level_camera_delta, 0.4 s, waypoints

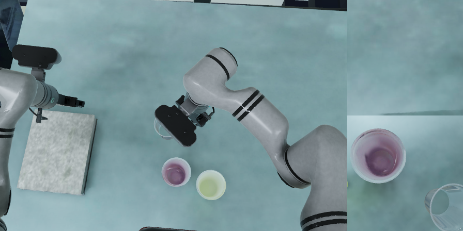R 39 850 271, -8 99 7, -71 -11 69, 26. L -287 880 319, 4 97 25, 99 0 -13, 64. Camera 963, 0 95 31, 100 0 0

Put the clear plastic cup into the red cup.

R500500500500500500499 L512492485507504499500
